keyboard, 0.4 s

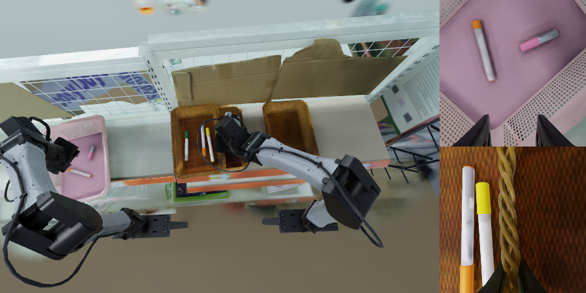R -17 736 291, -40 82 41, 91 39 11, 8. L -537 683 209, -22 96 15, 47 -3 88, 35. Camera 846, -3 94 34, 100 3 0

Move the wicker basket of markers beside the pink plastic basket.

R> a47 f7 s1 x8 L> a14 f14 s4 k1 q5 l1 x1
